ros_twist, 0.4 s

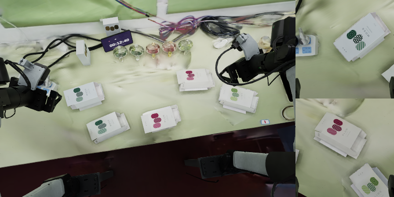R 318 -328 235, 37 28 -89, 43 -89 -10, 98. L 321 318 225, 42 -14 -90, -45 -89 -7, 98. Camera 62 3 809, 31 -4 -95, -14 -99 0

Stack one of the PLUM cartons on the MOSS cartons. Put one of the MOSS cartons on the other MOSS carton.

right_twist: {linear: {x: 0.055, y: 0.041, z: -0.100}, angular: {x: 0.14, y: 0.04, z: 0.67}}
right_gripper: {position: 0.098}
left_twist: {linear: {x: 0.058, y: -0.071, z: -0.094}, angular: {x: 0.09, y: -0.03, z: -0.72}}
left_gripper: {position: 0.098}
